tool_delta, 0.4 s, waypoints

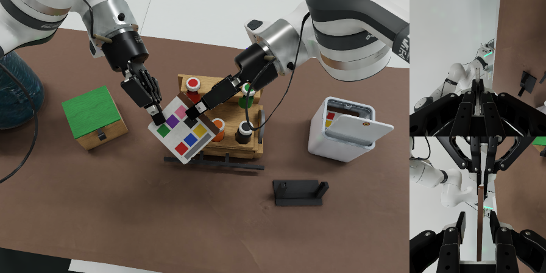R -14 431 254, -80 39 -45, 8 82 57, 35. L -82 450 250, 45 47 -76, 16 80 58, 7. Camera 777, 1 91 42, 100 -1 0

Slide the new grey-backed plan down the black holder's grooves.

R492503503498501503501 L500500500499499501493
